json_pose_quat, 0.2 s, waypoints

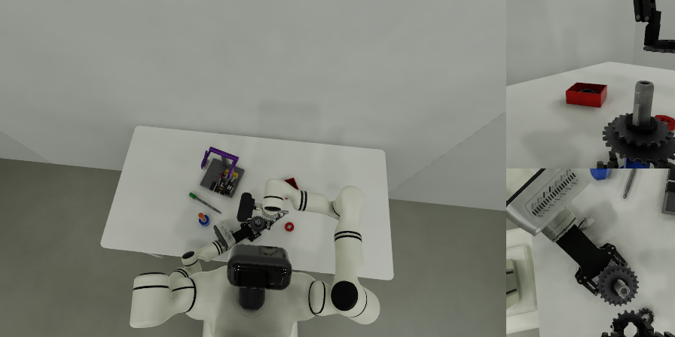R 264 -56 156, 0 0 -100, 99 -17 0, 27. L 269 -17 24, 53 -77 -35, -82 -57 0, 43. Camera 19 3 1282, 38 0 -92, 3 -100 1
{"right": {"position": [0.264, -0.056, 0.156], "rotation": [0.000, -0.765, -0.645, -0.002], "gripper": 0.027}, "left": {"position": [0.269, -0.017, 0.024], "rotation": [0.267, 0.727, -0.380, 0.506], "gripper": 0.043}}

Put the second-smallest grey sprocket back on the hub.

{"right": {"position": [0.265, -0.048, 0.155], "rotation": [0.000, -0.764, -0.645, -0.004], "gripper": 0.000}}
